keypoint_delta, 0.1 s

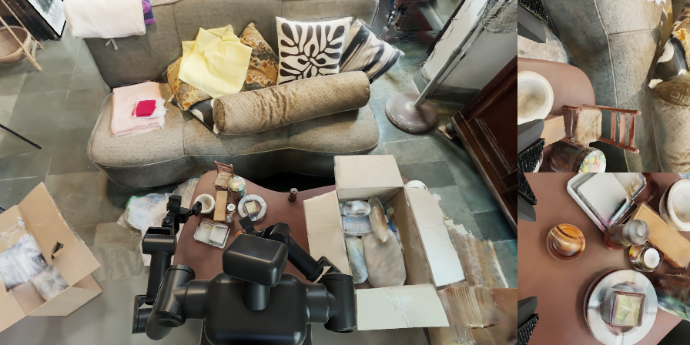R -50 1371 338, -21 91 37, 86 -1 51, 82. L -343 1276 504, 13 59 79, 98 3 -19, 82. Camera 1491, 0 89 45, 100 0 0

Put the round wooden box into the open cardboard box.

R487513505502502492501502495 L500500500
